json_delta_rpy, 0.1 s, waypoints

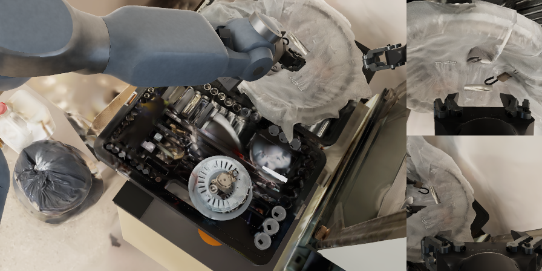R 674 -265 231, 54 -8 -84, 43 -83 36, 103. L 718 -100 84, 63 -37 -68, 54 84 4, 75. Camera 143 51 870, 36 -4 -93, 29 -95 15

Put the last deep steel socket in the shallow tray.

{"right": {"position": {"x": 0.3, "y": -0.5, "z": -0.3}, "rotation": {"roll": -0.1, "pitch": 0.1, "yaw": 0.0}}, "left": {"position": {"x": 4.7, "y": -2.8, "z": -3.4}, "rotation": {"roll": -0.8, "pitch": 0.0, "yaw": 0.2}}}
